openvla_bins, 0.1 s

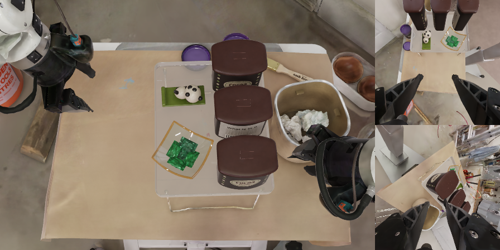R 184 60 801, -41 4 91, -68 -68 -27, 30. L -177 -58 853, 34 36 87, 4 92 -39, 70. Camera 1054, 0 -39 -92

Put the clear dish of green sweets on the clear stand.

130 128 128 128 127 126 91 128 128 128 128 128 128 211
